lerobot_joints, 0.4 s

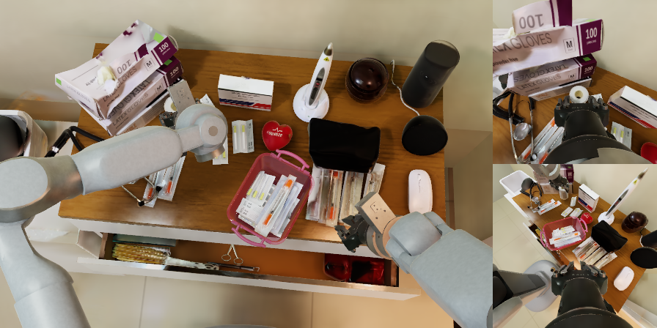R joints -81 -71 26 136 124 -6 -12, 347 -191 131, 30 27 -91, 67 -74 1, 19. L joints 152 59 -96 -88 -153 -8 -71, 632 174 43, 50 28 -82, 47 -88 -1, 55. Camera 86 -5 1305, 31 1 -95, 3 -100 0
{"right_j1.pos": -80.8, "right_j2.pos": -71.3, "right_j3.pos": 25.8, "right_j4.pos": 135.8, "right_j5.pos": 124.0, "right_j6.pos": -6.3, "right_j7.pos": -12.2, "right_grip.pos": 19, "left_j1.pos": 152.0, "left_j2.pos": 59.2, "left_j3.pos": -95.8, "left_j4.pos": -88.4, "left_j5.pos": -152.6, "left_j6.pos": -7.9, "left_j7.pos": -71.2, "left_grip.pos": 54}

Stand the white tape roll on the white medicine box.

{"right_j1.pos": -80.8, "right_j2.pos": -71.3, "right_j3.pos": 25.8, "right_j4.pos": 135.8, "right_j5.pos": 124.0, "right_j6.pos": -6.3, "right_j7.pos": -12.2, "right_grip.pos": 20, "left_j1.pos": 144.0, "left_j2.pos": 58.1, "left_j3.pos": -99.8, "left_j4.pos": -91.6, "left_j5.pos": -157.2, "left_j6.pos": -4.3, "left_j7.pos": -77.7, "left_grip.pos": 14}
